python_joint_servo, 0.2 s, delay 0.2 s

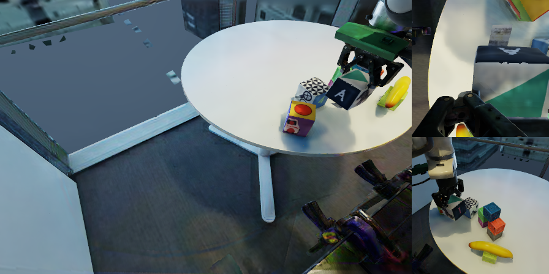R joints -24 11 3 -140 -4 151 75, 457 -176 145, -1 -2 -100, 100 -2 -1, 70. Camera 250 416 526, 57 -28 -78, -50 -86 -6
arm.servo_j([-0.423, 0.196, 0.058, -2.435, -0.071, 2.627, 1.302])
arm.gripper.move(0.070)

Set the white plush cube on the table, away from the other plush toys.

arm.servo_j([-0.435, 0.373, 0.038, -2.492, -0.079, 2.862, 1.256])
arm.gripper.move(0.030)
